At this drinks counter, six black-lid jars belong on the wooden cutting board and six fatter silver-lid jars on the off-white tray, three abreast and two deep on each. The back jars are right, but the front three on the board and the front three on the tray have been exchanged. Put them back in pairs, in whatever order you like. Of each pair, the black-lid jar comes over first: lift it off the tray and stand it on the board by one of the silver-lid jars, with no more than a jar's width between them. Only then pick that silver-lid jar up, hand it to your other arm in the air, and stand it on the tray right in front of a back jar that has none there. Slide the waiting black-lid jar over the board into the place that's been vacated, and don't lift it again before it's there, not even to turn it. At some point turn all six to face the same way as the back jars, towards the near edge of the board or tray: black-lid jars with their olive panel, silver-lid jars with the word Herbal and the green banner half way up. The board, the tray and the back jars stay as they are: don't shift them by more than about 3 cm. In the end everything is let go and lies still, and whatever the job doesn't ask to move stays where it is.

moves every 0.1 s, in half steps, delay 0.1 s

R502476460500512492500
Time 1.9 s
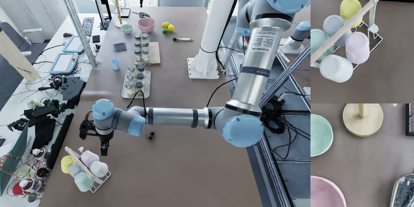C555 R462705716486599502499498600088 L442697323479598494492505600088

R505450420497522484500
R505426380495534478500
R506410354493540472500
R507426382495532478500
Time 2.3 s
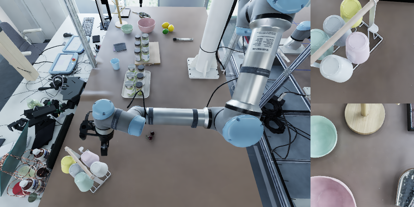C555 R462701709492600502507499600088 L442697323479598494492505600088

R505448416497522484500
R504468450498512492500
R501484474500506496500
R499490486
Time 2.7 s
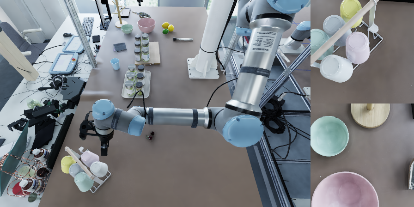C555 R463694698500600500518500598088 L442697323479598494492505600088

R500494492
R500496494
hold
hold
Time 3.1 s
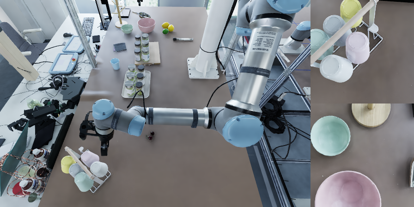C555 R463693696500600500519500598088 L442697323479598494492505600088

hold
hold
hold
hold
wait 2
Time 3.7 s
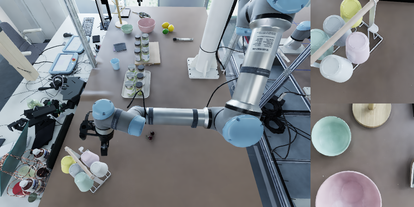C555 R463692696500600500518500598088 L442697323479598494492505600088

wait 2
R496504494
R481510475500502498500
R460520440502504498500
R432530395506508498500
R410542344508510498500
R393554290510512498500
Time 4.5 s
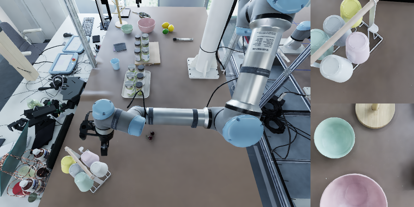C555 R459695690501600501520498598088 L442697323479598494492505600088

R413546321508510498500
R411554279508512500500
R415562235508514500500
R433550279506512502500
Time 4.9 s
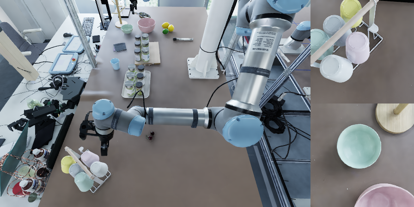C555 R447701667502600505524494597088 L442697323479598494492505600088

R439558224506514502500
R459542289504510502500
R467552227502514502500
R479538289502510502500
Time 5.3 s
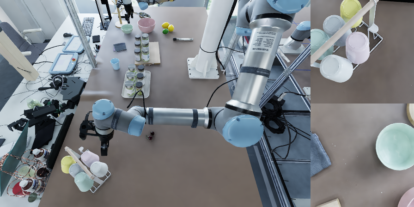C555 R440708638502600508530492595088 L442697323479598494492505600088

R491546220500514502500
R497534280500510502500
R514540211500514504500
R515530275498510502500
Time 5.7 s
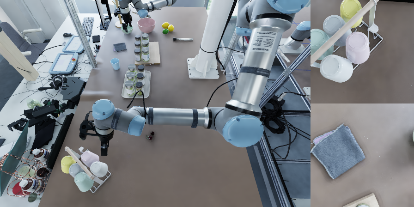C555 R438713609502600508534492594088 L442697323479598494492505600088

R536532210498514504500
R533522274498510502500
R558522215496514504500
R549514280496510502500
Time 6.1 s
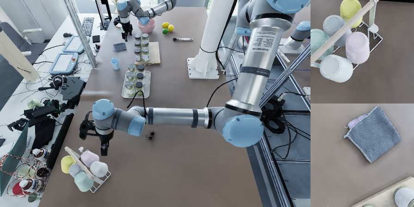C555 R441717579501600508539492592088 L442697323479598494492505600088

R575512229494514502500
R562508293496510502500
R588504250494514502500
R570500311494510502500
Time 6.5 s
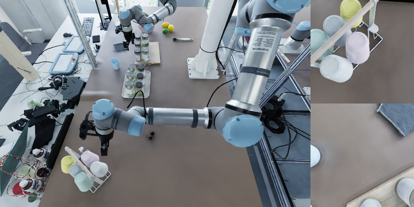C555 R448719550500600506544494590088 L442697323479598494492505600088

R591494278492514500500
R606488263492514500500
R588488310494512500500
R592484312494512500500
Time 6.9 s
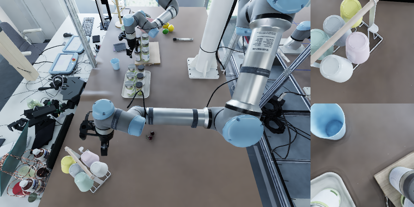C555 R458719524500600503549497587088 L442697323479598494492505600088

R585482336494510500500
R571484369494508500500
R552486406496506500500
R532490443
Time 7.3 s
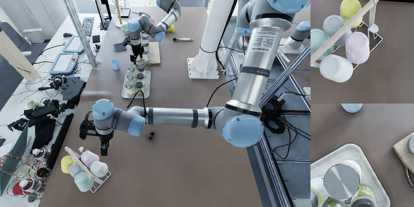C555 R468718505500600501552499585088 L442697323479598494492505600088

R519492467
R509494482
R506496490
R502496494
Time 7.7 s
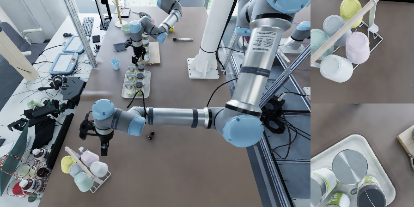C555 R471717500500600501553499585088 L442697323479598494492505600088

hold
hold
hold
hold
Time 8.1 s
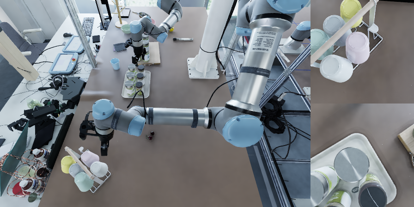C555 R472717499500600500553500585088 L442697323479598494492505600088

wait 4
R500512504500500500486
R502524506500500500486
R502536508500500500486
R504544510
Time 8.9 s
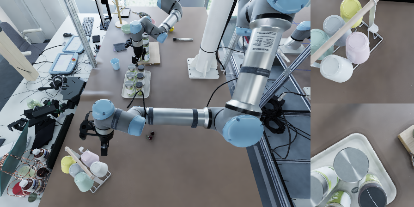C555 R471718499500600500553500585082 L442697323479598494492505600088

R506538506
R506542504
R506544502
R504548500
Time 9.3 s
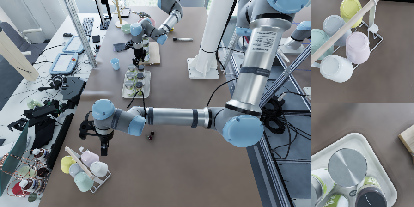C555 R472722500500600500553500585074 L442697323479598494492505600088

R504550500
R504552500
R504552500
R504554500
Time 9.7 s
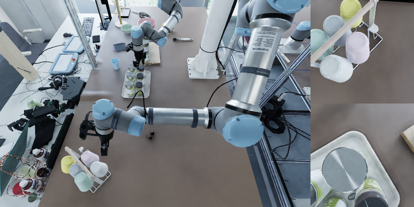C555 R472727500500600500553500585074 L442697323479598494492505600088

R504550498
R504542498
R504536498
R504526498
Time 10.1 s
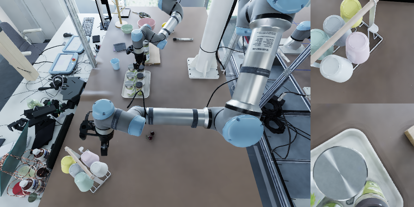C555 R472733501500600500553500585074 L442697323479598494492505600088

R504520496
R504510496500500500460
R504502496500500500460
R504498496500500500460
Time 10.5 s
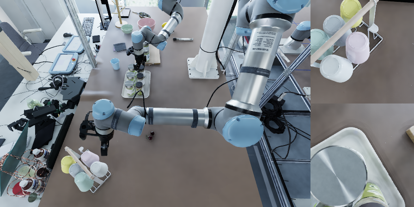C555 R472736501500600501553499585074 L442697323479598494492505600088

R504494494
R504494494498500500460
R504492494498500500460
R504472494498500500460
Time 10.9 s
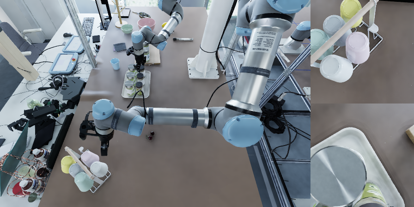C555 R472736501500600501553499585057 L442697323479598494492505600088

R502454496498500500460
R514422511
R527394523
R554388548500508500490
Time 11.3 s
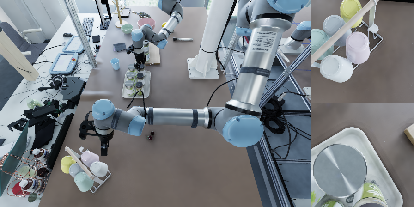C555 R473731501500600500553500585057 L442697323479598494492505600088

R577388567500516500490
R595394582500524500490
R606400592500530500490
R612402598500532500490
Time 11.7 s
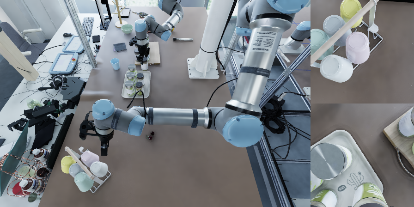C555 R480717507500600500558500582057 L442697323479598494492505600088

R618406597500534500490
R620406599500534500490
R620406599500534500490
R591430576500526500490
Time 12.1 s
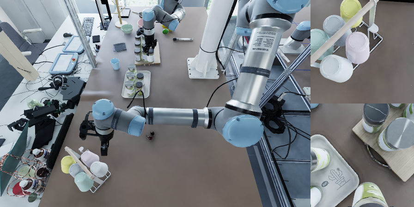C555 R494706519500600500569500573057 L442697323479598494492505600088

R564452551500518500490
R537474529500510500490
R521488513
R510494506
